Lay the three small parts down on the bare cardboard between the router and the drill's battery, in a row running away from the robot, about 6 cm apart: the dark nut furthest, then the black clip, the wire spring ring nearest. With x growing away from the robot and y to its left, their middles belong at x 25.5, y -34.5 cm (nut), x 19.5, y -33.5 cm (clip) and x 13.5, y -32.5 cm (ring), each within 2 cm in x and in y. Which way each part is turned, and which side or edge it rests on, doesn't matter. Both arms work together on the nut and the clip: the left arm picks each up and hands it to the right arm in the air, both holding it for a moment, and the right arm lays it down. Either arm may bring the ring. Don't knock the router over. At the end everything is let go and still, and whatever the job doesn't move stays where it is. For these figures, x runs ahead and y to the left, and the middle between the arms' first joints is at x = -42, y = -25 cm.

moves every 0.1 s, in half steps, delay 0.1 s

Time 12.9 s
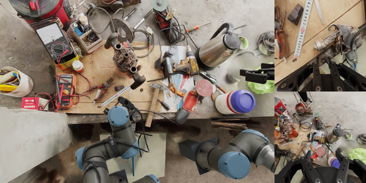C576 R624625298488589544595498530087 L506727254500600500584500445033

L500500500502500500467
L500500500502500500468
L500500500500500500483
L500500500500500500483
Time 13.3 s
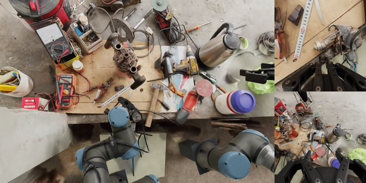C576 R624625298488589544595498530087 L506727254500600501584500445017

L500500500500500500483
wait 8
L500484500
L500470500
L523442510500506500490
L549430518500510500490
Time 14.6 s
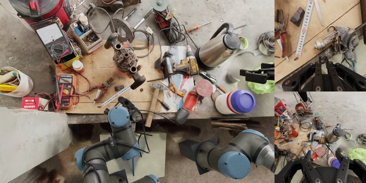C576 R624625298488589544595498530087 L506724254500600501583500445017

L578420531500516500490
L585422534500518500490
L591424536500520500490
L591424536500520502490
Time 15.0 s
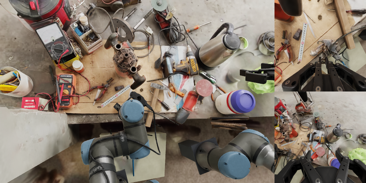C576 R624625298488589544595498530087 L519710259500600501578500437017

L593424537500518502490
L593422537500518502490
L591426534500518500490
L591426534500520500490
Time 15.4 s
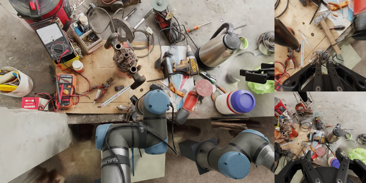C576 R624625298488589544595498530087 L535696266500600501570501429017

L591426534500520500490
L593424535500520500490
L578438529500516500490
L562450524500514500490
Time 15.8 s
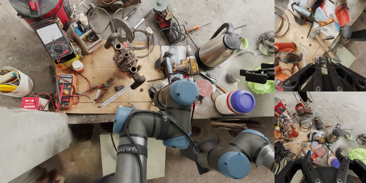C576 R624625298488589544595498530087 L552683272500600501561501420017

L533476511498506500490
L516488505
hold
hold
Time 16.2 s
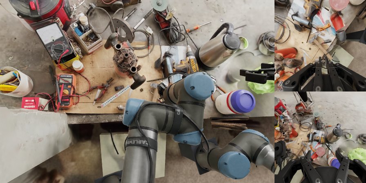C576 R624625298488589544595498530087 L558678274500600501557501418017

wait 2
L501510514500502500490
L499534554500508500490
L494572608500514500490
L488614652500520500490
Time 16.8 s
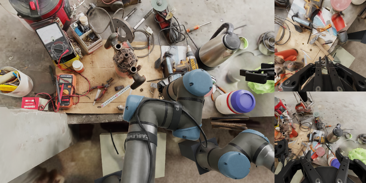C576 R624625298488589544595498530087 L558682280500600500555500417017

L481648669500522500490
L475670666500522500490
L471672646500520500490
L474652612500518500490
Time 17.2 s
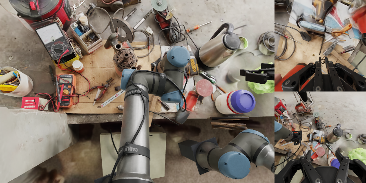C576 R624625298488589544595498530087 L554708309500600500544500410017

L480604568500512500490
L489550531500506500490
L497512508
hold
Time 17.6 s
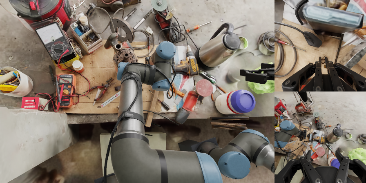C576 R624625298488589544595498530087 L551725320500600500537500407017

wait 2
L500502500
L500504500
L500506500
L500506500
L500506500
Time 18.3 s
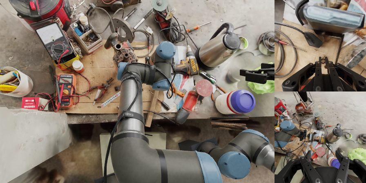C576 R624625298488589544595498530087 L551725321500600501537500407017

L500506498
L500504500
L500504500
L500504498
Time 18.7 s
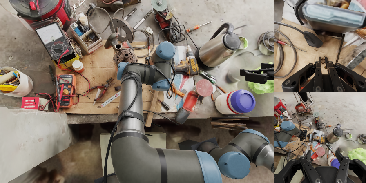C576 R624625298488589544595498530087 L551726321500600500537500407017

L500504500
L500504500
L500506500
L500504500
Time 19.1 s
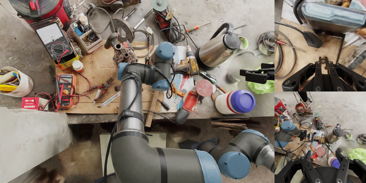C576 R624625298488589544595498530087 L551727321500600500537500407017

L500504498
L500504498
L500506498
L500506498
L500506498
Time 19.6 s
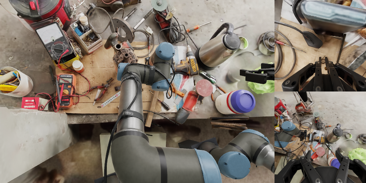C576 R624625298488589544595498530087 L551727321500600501537501407017

L500500500
hold
L500498498
hold
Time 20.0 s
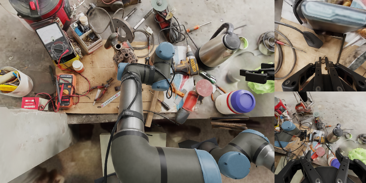C576 R624625298488589544595498530087 L551727321500600501537500407017

hold
L500500498500500500514
L500500498500500500514
L500498500500500500514
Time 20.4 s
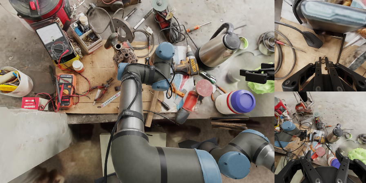C576 R624625298488589544595498530087 L551727321500600500537500407021

L500498500500500500506
L500474496
L501452490500504500500
L505432470500510500500
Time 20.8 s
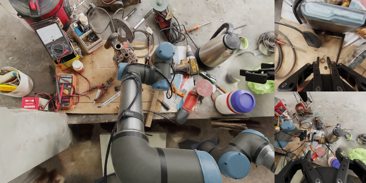C576 R624625298488589544595498530087 L551725320500600500537500407031

L508428457500516500500
L509426443500518500500
L507426442500518500500
L505454462500510500500
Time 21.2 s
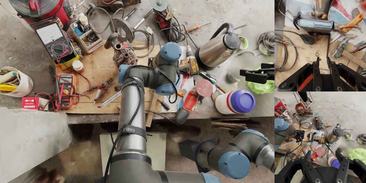C576 R624625298488589544595498530087 L552712312500600500529500404031

L503480484
hold
hold
hold
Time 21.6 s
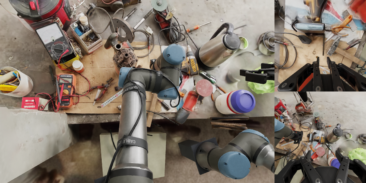C576 R624625298488589544595498530087 L553708309500600500526500403031

L497508494500508502500
L486522477501524512500
L474540453502546524500
L464546436503560534500
L460544430501566536500
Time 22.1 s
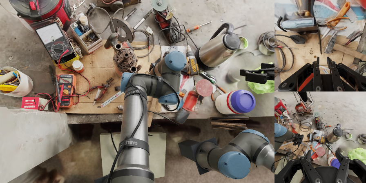C576 R624625298488589544595498530087 L550713304491600502508502400031

L462534436499558534500
L474520455498540524500
L486506481499518512500
L496500496
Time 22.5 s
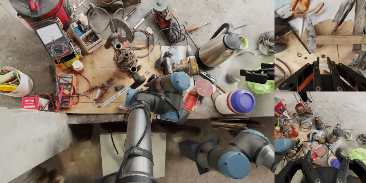C576 R624625298488589544595498530087 L544719294474596506476500403031

hold
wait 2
L490510503
L473532508500504500500
L465542509
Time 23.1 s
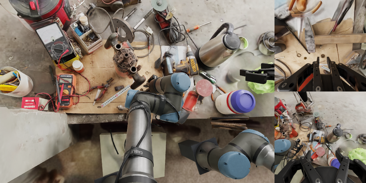C576 R624625298488589544595498530087 L543719294473596507474500403031

L478530504
L494510499
hold
hold
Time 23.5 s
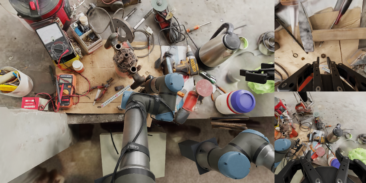C576 R624625298488589544595498530087 L540724295474596507473500404031

hold
L498504500
L498506500
L498504500
L498504500502502500500
L498504500
L498504502
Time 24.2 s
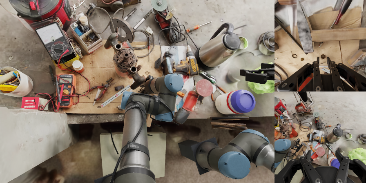C576 R624625298488589544595498530087 L539725295474596508472500404031

L498504502
L498504500
L498504502
L498504500
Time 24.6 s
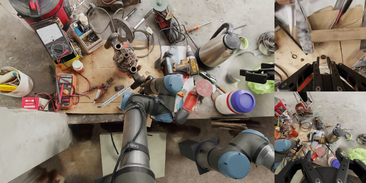C576 R624625298488589544595498530087 L539725295474596508472501404031

L498504502
L498504502
L498504500
L498504500
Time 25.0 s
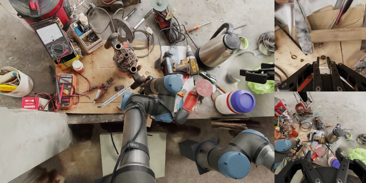C576 R624625298488589544595498530087 L539726295474596508472500404031

L496504500
L498504502
L498504500
L498504500
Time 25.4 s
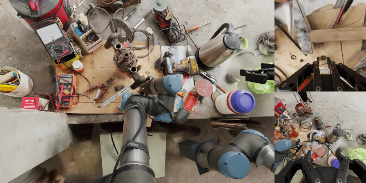C576 R624625298488589544595498530087 L539727295474596508472500404031

L498504502
L498504500
L498504500
L500500500
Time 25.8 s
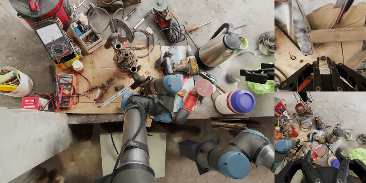C576 R624625298488589544595498530087 L539727295474596508472501404031

hold
hold
hold
hold
L500498500
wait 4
L498498502500504500500
L494498503500506500500
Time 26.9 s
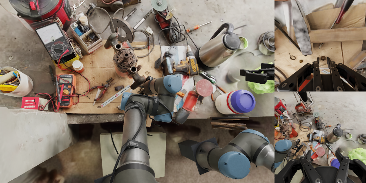C576 R624625298488589544595498530087 L539727295474596508472500404031

L494498503500506500469
L496500502500502500469
L500500500500500500470
L500500500500500500483
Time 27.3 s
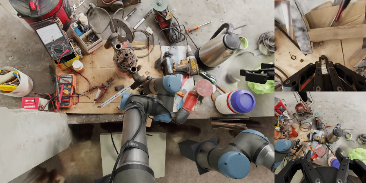C576 R624625298488589544595498530087 L538727295474596509469500405016

L500500498500500500483
L500500498500500500483
L500500500
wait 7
L500486498
L502470498
L522440502498500496490
L541422508499500492490
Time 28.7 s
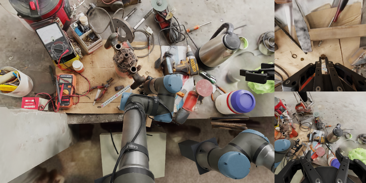C576 R624625298488589544595498530087 L539724295474596508469500405016

L554414507494498477490
L550418501491498467490
L546416498488498459490
L547412496488498459490
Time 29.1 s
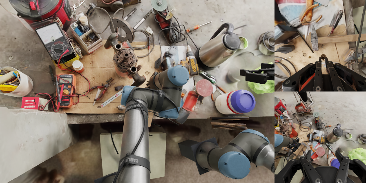C576 R624625298488589544595498530087 L547709296488599504470500405016

L547410496488498457490
L549412496490498457490
L549410496490498459490
L549410496490498459490
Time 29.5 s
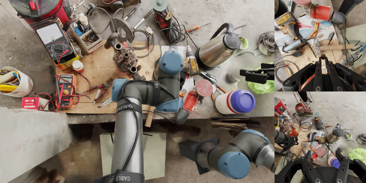C576 R624625298488589544595498530087 L556694295515599496471501404016

L549408496488498459490
L547410496488500459490
L548408498488500459490
L547410496490498459490
